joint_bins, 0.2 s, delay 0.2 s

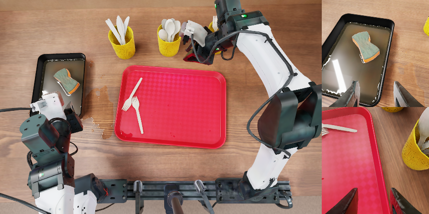R joints 13 117 102 -56 -35 -55, 429 -64 162, 15 61 -78, 96 -29 -4, 33. L joints 19 35 24 -21 3 3, 252 323 166, 82 21 -54, 25 -97 0, 37. Camera 55 30 790, 29 0 -96, -2 -100 -1

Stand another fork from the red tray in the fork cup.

141 140 150 107 141 111 88 128 128 128 128 128 128 97
